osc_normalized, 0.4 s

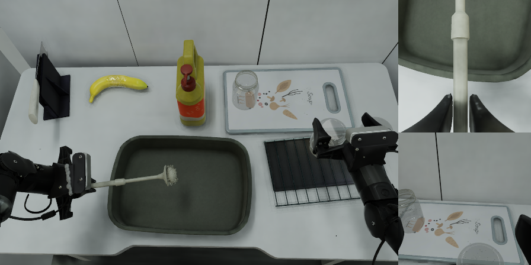R 347 -261 236, 96 13 -23, 13 -99 -1, 98. L 230 298 137, 21 -35 -91, -98 -15 -16, 15. Camera -5 0 869, 46 6 -89, 3 -100 -5

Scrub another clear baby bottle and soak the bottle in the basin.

[-0.030, -0.073, -0.320, -0.012, 0.086, -0.057, -1.00, 0.000, 0.000, 0.000, 0.000, 0.000, 0.000, 1.00]
